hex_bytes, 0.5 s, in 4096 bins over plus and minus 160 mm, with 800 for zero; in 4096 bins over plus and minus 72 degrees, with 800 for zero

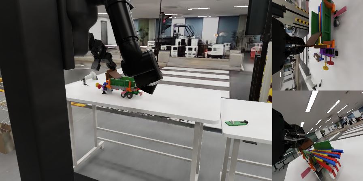R -49 212 1274, -40 3 91, -40 90 -20, 19. L -163 226 1412, 35 66 67, -89 0 46, 5. Camera 412, 0 27 96, 100 0 0

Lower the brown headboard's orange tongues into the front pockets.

800800800800800800CD98317E3877802844806FFF
